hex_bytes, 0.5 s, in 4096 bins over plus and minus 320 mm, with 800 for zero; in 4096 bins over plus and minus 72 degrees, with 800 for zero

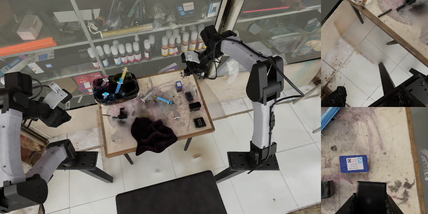R 133 723 594, -57 82 1, -13 -10 99, 25. L -380 640 314, 22 93 30, 81 0 -59, 52. Camera 837, -1 88 48, 100 1 0

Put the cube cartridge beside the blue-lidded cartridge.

6EB80393B8297F8821CEB800800800800800800728
